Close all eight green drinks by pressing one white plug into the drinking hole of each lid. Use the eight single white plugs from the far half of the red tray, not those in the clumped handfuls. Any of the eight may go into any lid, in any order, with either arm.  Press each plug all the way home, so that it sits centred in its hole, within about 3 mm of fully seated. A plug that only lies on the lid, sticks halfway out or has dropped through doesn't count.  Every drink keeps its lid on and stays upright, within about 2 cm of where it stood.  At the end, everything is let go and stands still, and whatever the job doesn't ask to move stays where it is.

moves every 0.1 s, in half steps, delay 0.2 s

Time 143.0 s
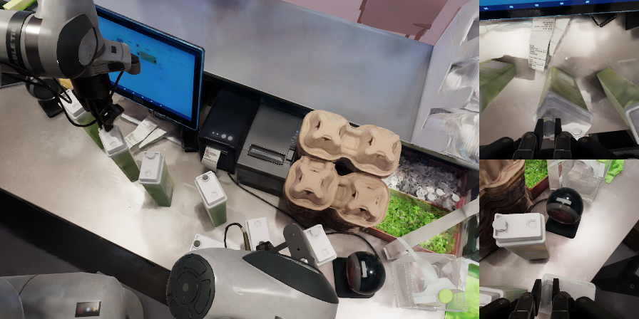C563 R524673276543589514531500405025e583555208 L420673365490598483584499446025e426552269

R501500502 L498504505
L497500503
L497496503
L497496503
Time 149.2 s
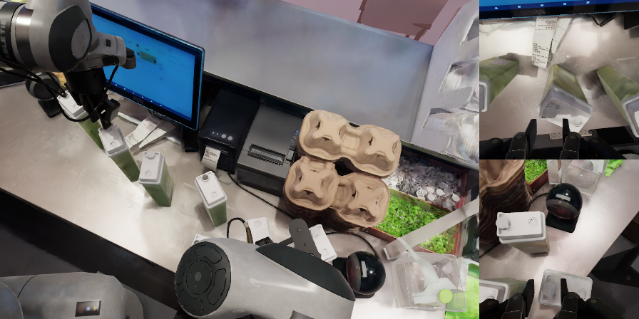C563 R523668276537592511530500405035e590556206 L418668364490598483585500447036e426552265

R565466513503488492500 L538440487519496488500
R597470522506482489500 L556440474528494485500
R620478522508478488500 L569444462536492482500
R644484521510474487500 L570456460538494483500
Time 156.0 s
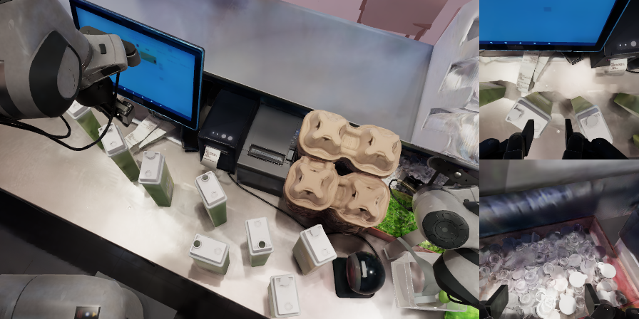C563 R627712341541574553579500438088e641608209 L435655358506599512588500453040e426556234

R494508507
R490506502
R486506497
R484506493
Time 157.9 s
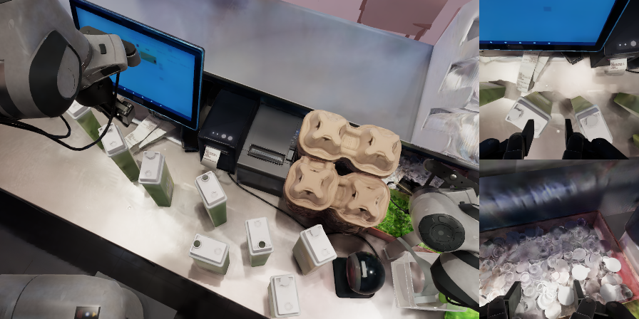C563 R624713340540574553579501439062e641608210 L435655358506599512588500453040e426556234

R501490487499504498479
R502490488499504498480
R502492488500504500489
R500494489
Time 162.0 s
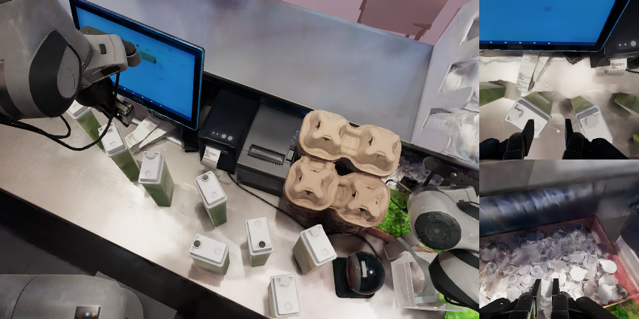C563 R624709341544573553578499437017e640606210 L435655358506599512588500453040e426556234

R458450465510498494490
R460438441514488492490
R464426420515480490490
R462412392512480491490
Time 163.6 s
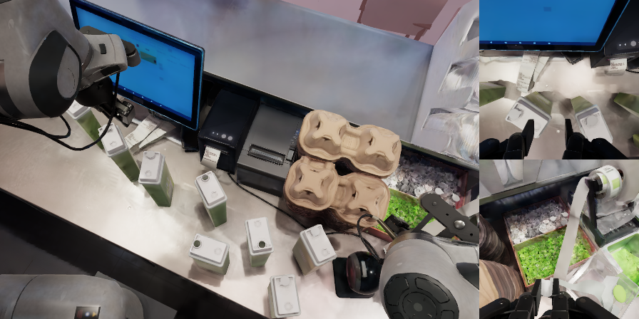C563 R581663293546579540565500424017e625582177 L435655358506599512588500453040e426556234

R330488487503482497490
R328498505503476492490
R329500520505474490490
R329504530505472490490
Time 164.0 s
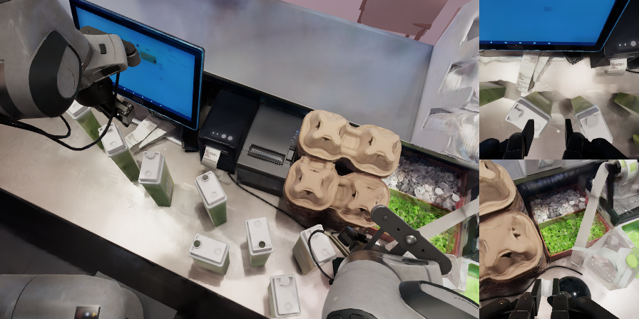C563 R558661290541579546573502432017e622577188 L435655358506599512588500453040e426556234

R328508537505472491490
R339514539503474492490
R352518539503476492490
R376522536504480494490
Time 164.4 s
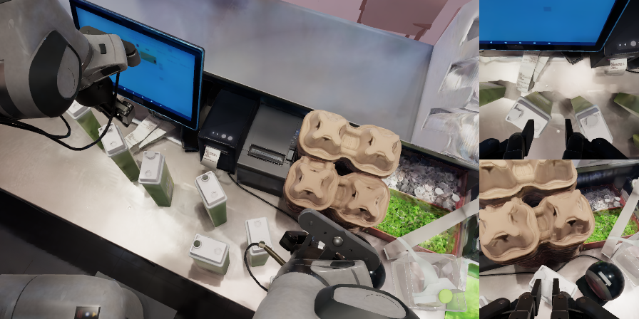C563 R533660293534577555584502446017e611567203 L435655358506599512588500453040e426556234

R395524535502484495490
R417526528501488497490
R430528525501492497490
R450532520500494500490
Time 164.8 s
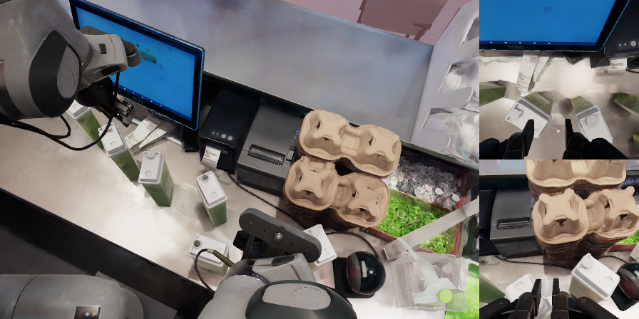C563 R516661296529574560590500456017e596559210 L435655358506599512588500453040e426556234

R463536516
R479536512
R488536509
R492532507
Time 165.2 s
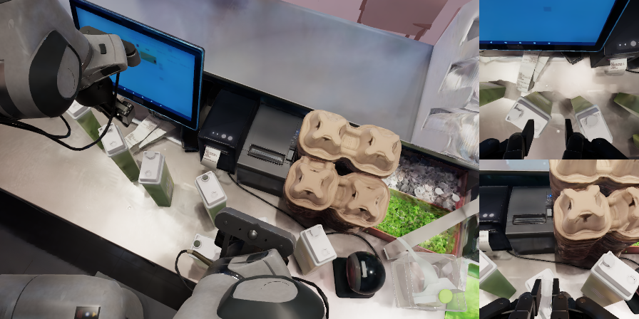C563 R510664298528574561591499460017e587556212 L435655358506599512588500453040e426556234

R494530507
R496524506
R496520506
R496516506
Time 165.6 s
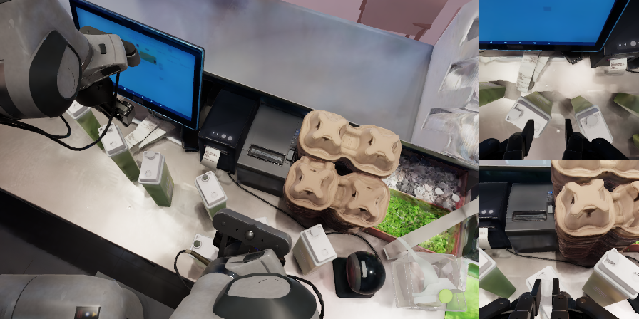C563 R509666298528574561591499459017e584556212 L435655358506599512588500453040e426556234

R494516507
R494514507
R496514506
R496512506
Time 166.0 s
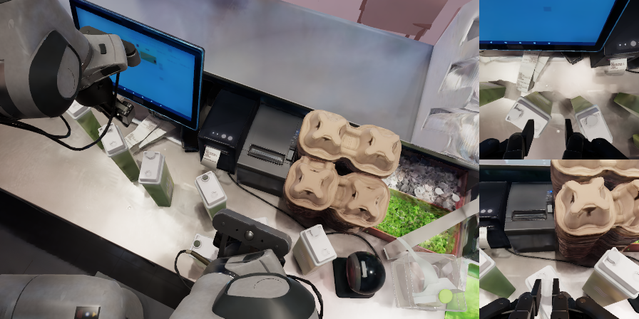C563 R509666298528574561591499459017e583555212 L435655358506599512588500453040e426556234

R498508505
R498504505
hold
hold
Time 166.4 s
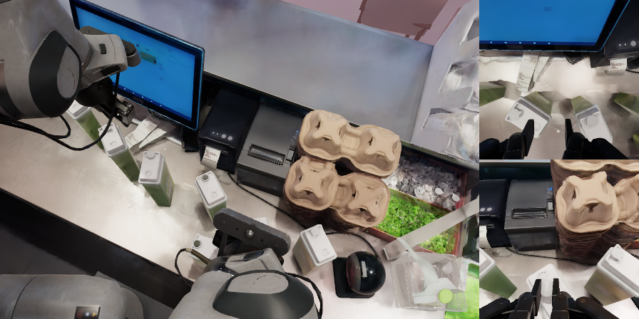C563 R509668299528575561591500459017e582555212 L435655358506599512588500453040e426556234

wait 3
R503502503
R507506506
R508512510
R509518512
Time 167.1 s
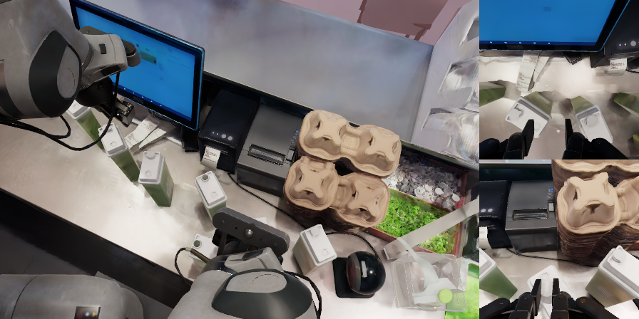C563 R509668300528574561591500459017e581555212 L435655358506599512588500453040e426556234

R507522508
R505524507
R503524501
R502522499
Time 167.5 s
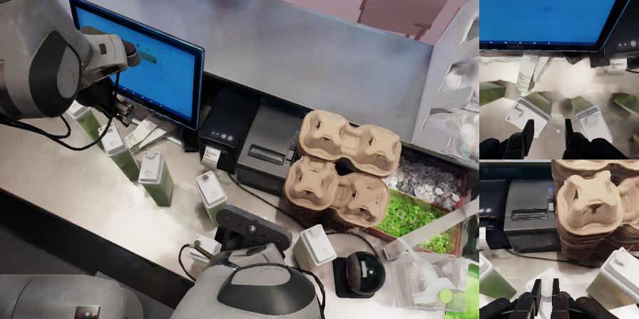C563 R510670301527575561591500459017e580555213 L435655358506599512588500453040e426556234

R502518499
R501516497
R501512497
R501508497
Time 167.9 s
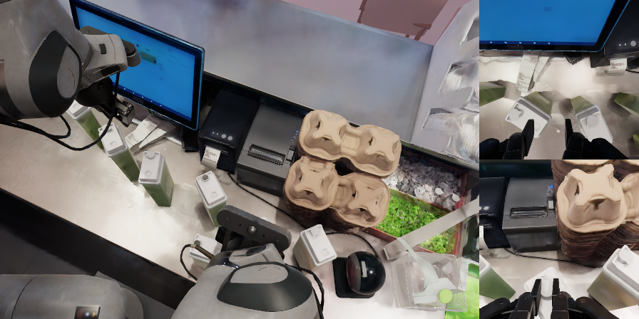C563 R510673302527574561591500459017e577554213 L435655358506599512588500453040e426556234

R501506497500500500517
R501504497500500500517
R501504497500500500517
R501502497500500500510
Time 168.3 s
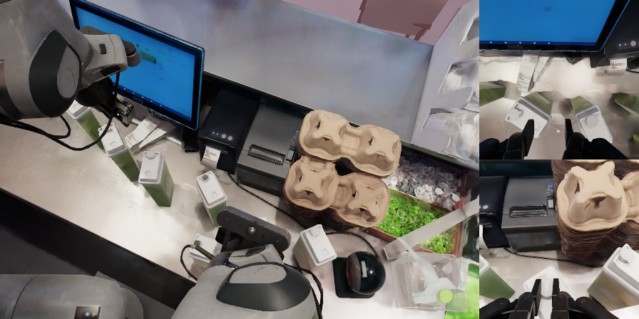C563 R510673302528574561591500459025e576554213 L435655358506599512588500453040e426556234

R501502497
R501502497
R501502497
R501502497
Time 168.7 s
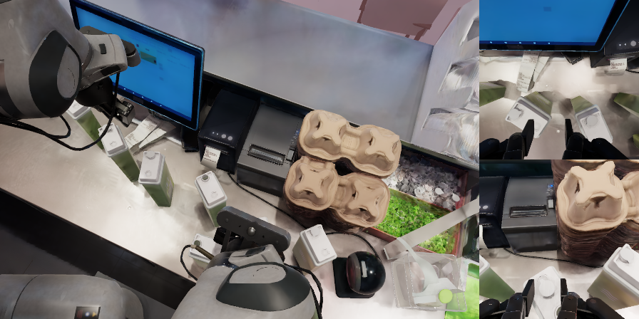C563 R510674301528574561591500459034e576554213 L435655358506599512588500453040e426556234

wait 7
R500492500
R500484500
R502468499
R502452499
R514438497499502498500
R530430495499504496500
R561440487497512497500
R588450478493518498500
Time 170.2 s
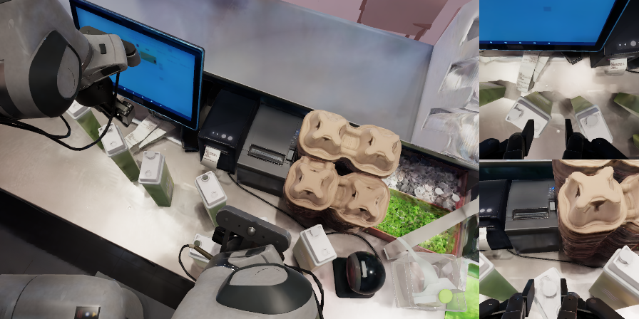C563 R510669302527573562591502458034e581555212 L435655358506599512588500453040e426556234

R622464465491524499500
R641474455489526500500
R664478446488530503500
R678480439487534505500
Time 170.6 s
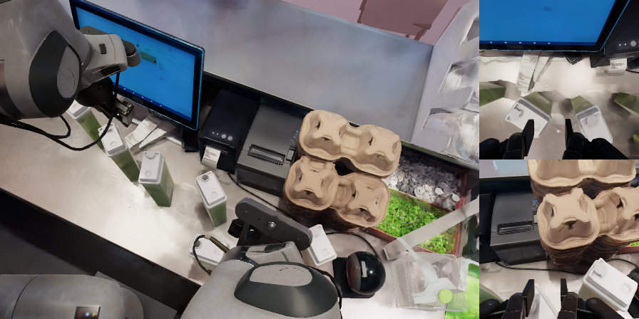C563 R522664301534573559586501449034e593558209 L435655358506599512588500453040e426556234

R687480435487536505500
R690480432488536507500
R692482436490536506500
R691484438490534508500
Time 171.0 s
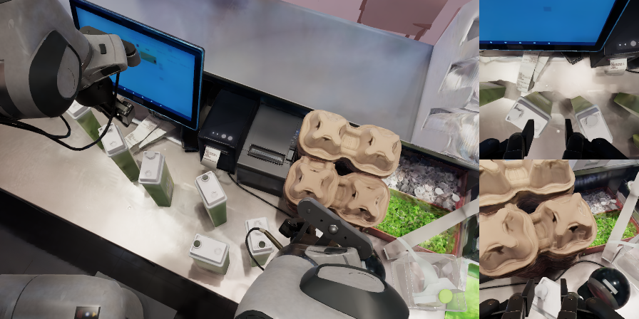C563 R548663296543576549574501433034e609566198 L435655358506599512588500453040e426556234

R682498461493524505500
R676510483495514504500
R660534514498500501500
R645552540497490499500
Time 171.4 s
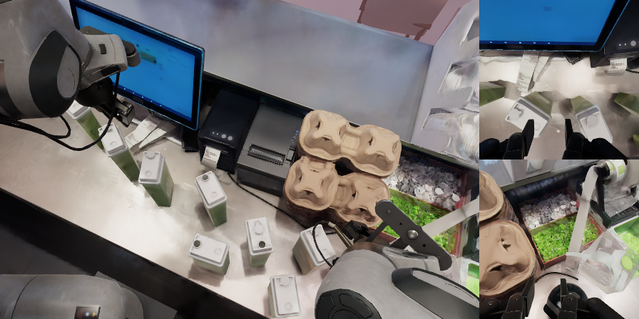C563 R575662292548578540563501422034e621577182 L435655358506599512588500453040e426556234

R619568567499482498500
R604576584500478496500
R591580600502476493500 L507502495
R587580612501478491500 L512502491
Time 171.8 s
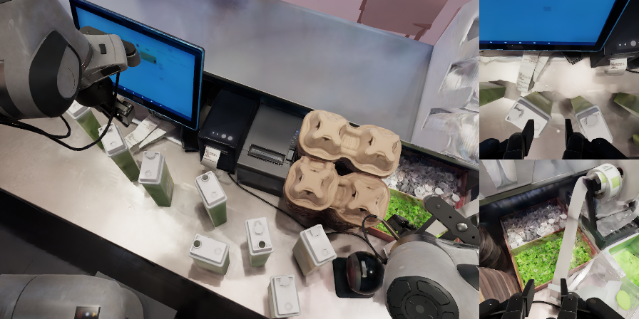C563 R594672300546577544567503426034e626584175 L435655358506599512588500453040e426556234

R574576613499480487500 L525502482
R565568612501482487500 L537502475
R558560610503484486500 L559504460
R558558608506488487500 L575504449500496500500
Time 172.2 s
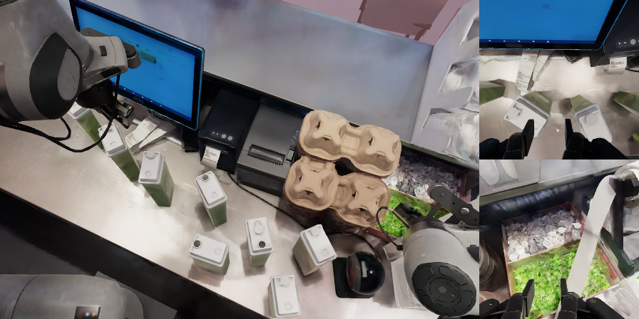C563 R604685314542575550574503433034e630586185 L435656356506599512588500452040e426556233

R559558608508490486500 L593506436
R561560607508492488500 L606506424500494500500
R557556600509494490500 L621508409500492500500
R552552595510496492500 L632508399500492500500
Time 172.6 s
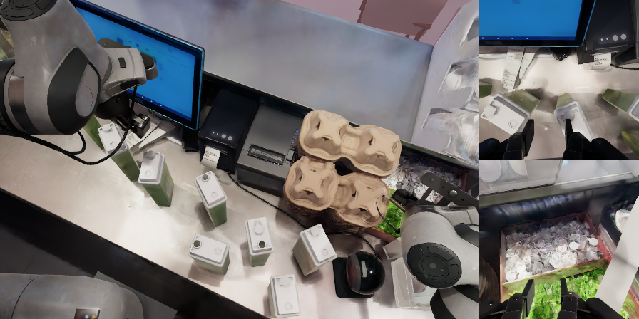C563 R612696329544570556579500439034e633590201 L449657347506599511588500452040e426559226

R548548584510498494500 L640508391501492502500
R545544577509500496500 L643510388501492502500
R546540563508502499500 L643510388501490502500
R546536553506506500500 L644512390501490502500
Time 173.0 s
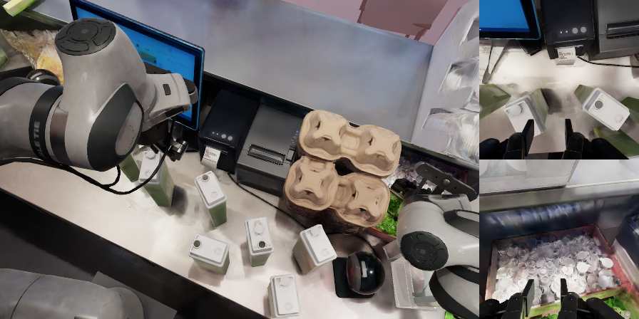C563 R618703338546566560580498440034e636595210 L467658334506599510588499453040e423563218

R549528537504510500500 L641514393500490500500
R551522525503514501500 L639516394500492500500
R550512513501518502507 L630516404500492500500
R548504503500518500507 L624514415500492500500
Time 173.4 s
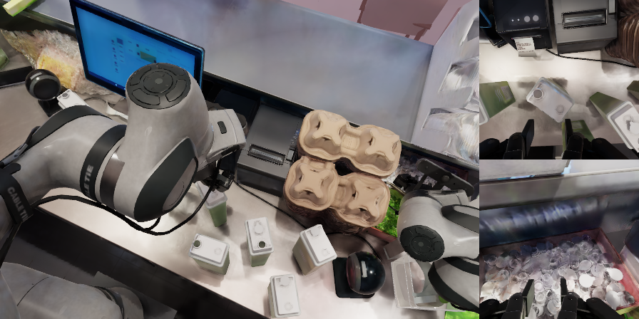C563 R623708343547565560579500438034e638601213 L487661318505599510589500455040e420566214

R543500496498518501505 L610514429499492498500
R541498490496520501500 L601518441497494499500
R540498487496520501500 L588522455497494497500
R539498485496518501500 L580524462497494497500
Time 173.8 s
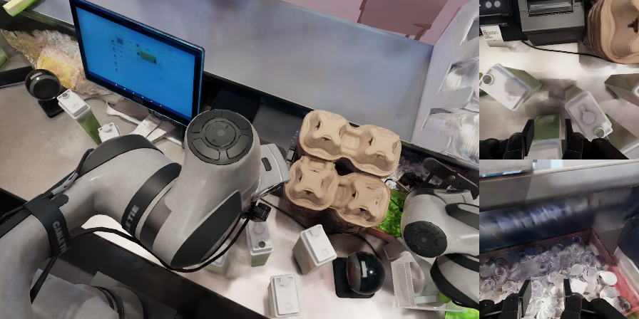C563 R627709343550565558575501434042e638602214 L501663306503599511590502457040e420566213

R535496484496516501500 L561528476497494497500
R534496482496516501500 L547532484499496496500
R532494483496516501506 L538530492
R530494484496514500506 L530528495499496496500
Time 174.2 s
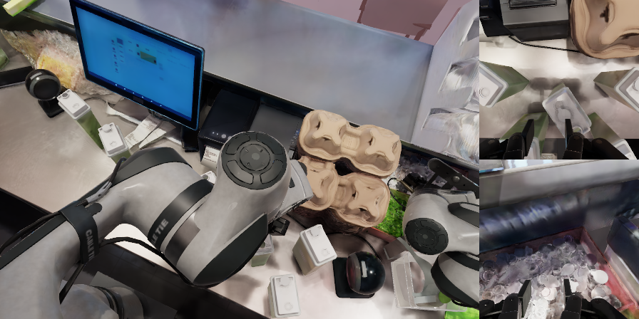C563 R630709341551566555572501431042e638602213 L507666302502599510591502458040e422564216

R524494484496512500505 L526526496499496496500
R522494485497510499500 L523522498500496496500
R520492486497508499500 L521518498500496496500
R518492486497508499500 L521512498500496496500
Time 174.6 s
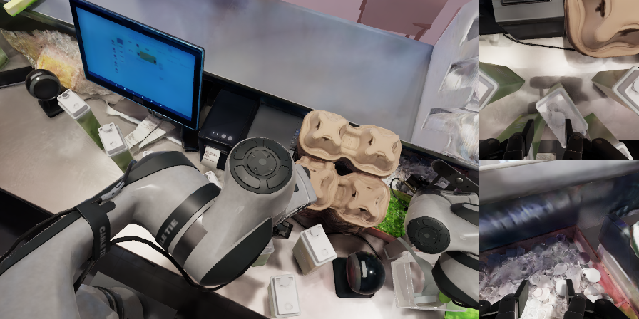C563 R631710340552567553571501429048e638602213 L508669301502600509590502457040e423563218

R516492487497508499500 L520508496
R515492488497508499500 L520506496
R515492488497508499500 L521506498
R515492488497508499500 L516506498
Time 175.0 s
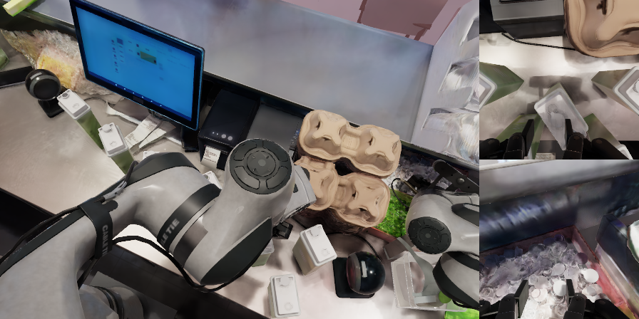C563 R632710340553567553570501429048e638602212 L508670301503600509591501458040e424562219

R512492491497506499500 L512504497
R507492495 L507502497
R501494497 L506500498
L504498499
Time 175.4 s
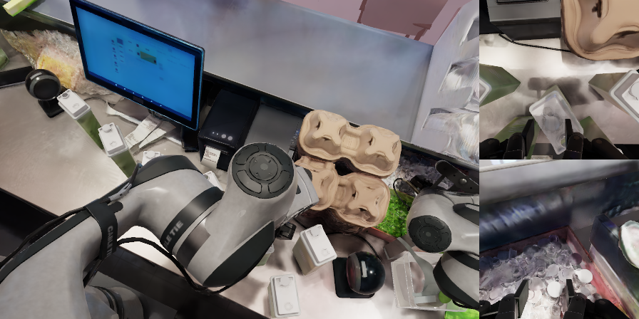C563 R634709338555567551568500426048e638602212 L510671301504599509591500459040e424562220

L504496499
L502496499
hold
hold
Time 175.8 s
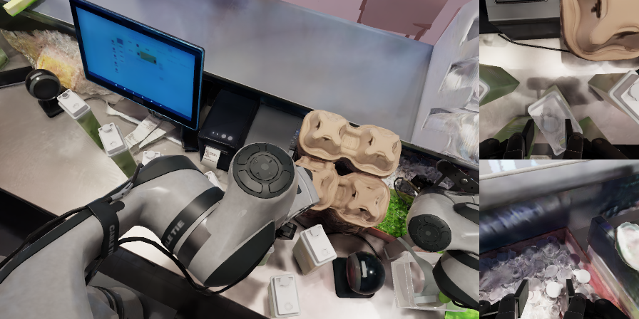C563 R634709338555567550568500426048e638602212 L510671301504599509591500459040e424562220

hold
hold
R509504505
R514506508
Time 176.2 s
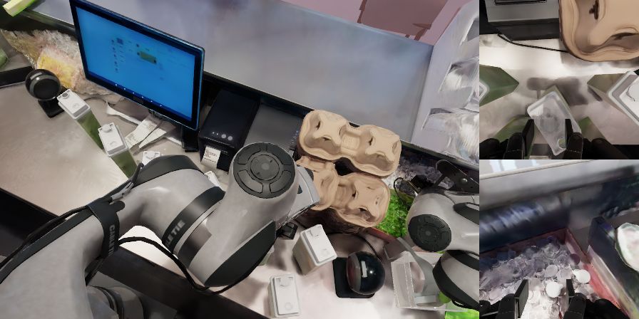C563 R634709338555567550568500427048e638602211 L511671301504599509591500459040e424562220

R514510509
R513512512
R509516512
R508518510
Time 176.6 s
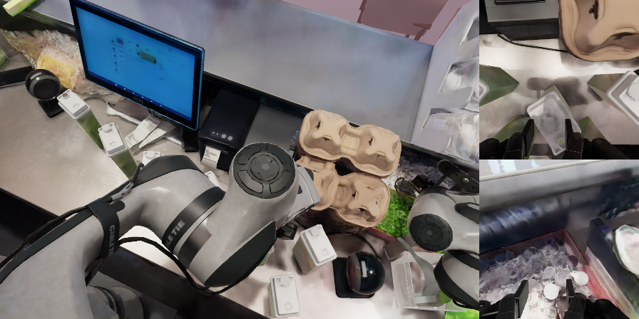C563 R635709338555567550568499426048e639602211 L511671301504599509591500459040e424562220

R506520510
R506520510
R504516509 L497506499
R504514509 L498510501
